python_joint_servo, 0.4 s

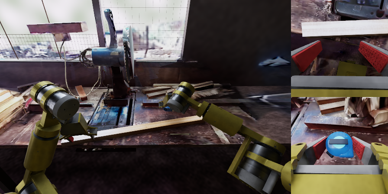R joints -33 101 -145 61 6 -74 -129, 765 -135 66, 69 6 -72, 9 -100 0, 58. L joints -128 -106 126 -113 10 138 -41, 502 293 64, 37 7 -93, 18 -98 0, 83. Torso joints 107. Base. Camera 53 1 568, 85 0 -52, 0 -100 0
right.servo_j([-0.584, 1.770, -2.534, 1.057, 0.111, -1.299, -2.252])
right.gripper.move(0.058)
left.servo_j([-2.227, -1.857, 2.195, -1.978, 0.167, 2.407, -0.723])
left.gripper.move(0.083)
torso.move(0.107)
base.move(0.000, 0.000, 0.000)

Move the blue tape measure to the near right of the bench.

right.servo_j([-0.647, 1.723, -2.561, 1.257, 0.036, -1.488, -2.121])
right.gripper.move(0.051)
base.move(0.000, 0.000, 0.001)
